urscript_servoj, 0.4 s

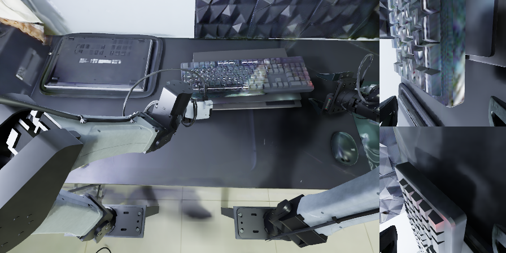R joints -41 113 63 -8 -48 52, 404 -418 65, 76 32 -57, -59 -3 -81, 83. L joints -36 99 38 23 -19 67, 369 24 63, 80 -19 -57, -59 -3 -81, 81. Camera 49 -1 571, 39 1 -92, 1 -100 0
servoj([-0.7182, 1.9696, 1.1034, -0.1346, -0.8335, 0.9088]) # right
rq_move(40) # right
servoj([-0.6272, 1.7275, 0.6676, 0.4079, -0.3245, 1.1646]) # left
rq_move(44) # left

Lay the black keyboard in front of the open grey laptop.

servoj([-0.6887, 1.9930, 1.1116, -0.0926, -0.8137, 0.9459]) # right
rq_move(41) # right
servoj([-0.6153, 1.7785, 0.7058, 0.4206, -0.3132, 1.1732]) # left
rq_move(46) # left
